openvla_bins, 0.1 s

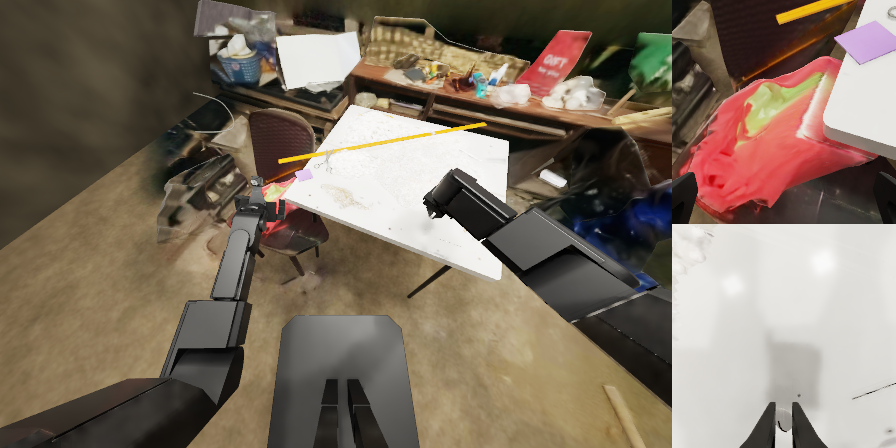R 329 -29 640, 6 45 89, 65 66 -38, 9. L -238 -78 638, -8 -45 89, 99 9 13, 99. Base. Camera 594, 0 -50 -86

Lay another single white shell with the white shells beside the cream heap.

109 122 131 129 124 119 0 128 128 128 128 128 128 252 128 128 128
